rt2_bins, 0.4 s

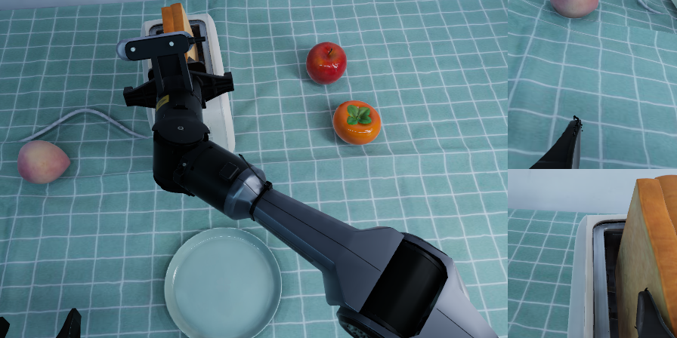R 501 78 188, 90 7 -44, 8 -100 2, 25. L 165 278 100, 90 -9 -43, 0 -98 21, 100. Camera 91 -1 682, 43 -3 -90, -8 -100 0

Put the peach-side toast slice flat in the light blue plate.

0 128 129 168 128 129 128 197 128 128 128 128 128 128 0
